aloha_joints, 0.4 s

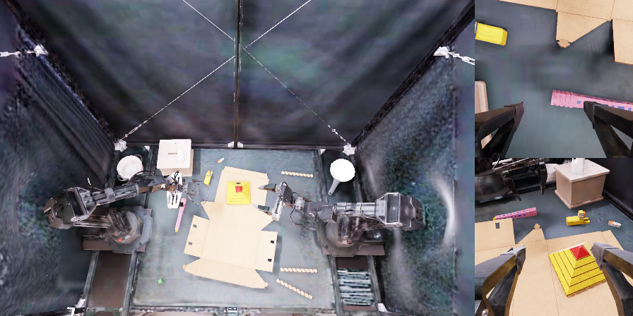R joints -16 -17 63 4 -35 0, 112 -93 180, 30 93 -22, 95 -32 -4, 68. L joints 34 -16 49 -8 44 39, 139 235 82, 4 -23 -97, -100 1 -5, 69. Camera -224 7 1250, 43 -1 -90, 1 -100 2
[0.594, -0.276, 0.855, -0.132, 0.768, 0.676, 1.00, -0.281, -0.292, 1.100, 0.076, -0.612, -0.007, 0.99]

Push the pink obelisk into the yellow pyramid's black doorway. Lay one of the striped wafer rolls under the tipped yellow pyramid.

[0.466, -0.320, 0.926, 0.144, 0.677, 0.149, 0.82, -0.106, -0.339, 1.054, 0.129, -0.283, -0.043, 0.99]
